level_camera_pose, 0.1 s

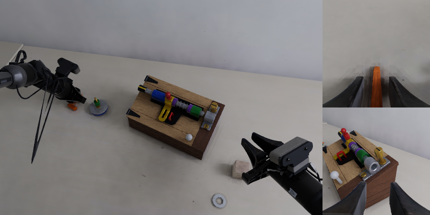R 215 522 289, -47 24 85, 88 0 48, 25. L -301 681 556, 22 91 36, 86 0 -51, 29. Camera 697, 0 80 60, 100 0 0
R554631322453524585588500548025 L425670389522591536586500449029

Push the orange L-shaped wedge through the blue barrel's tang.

R554631322453524585588500548024 L425670389522590536586499449000
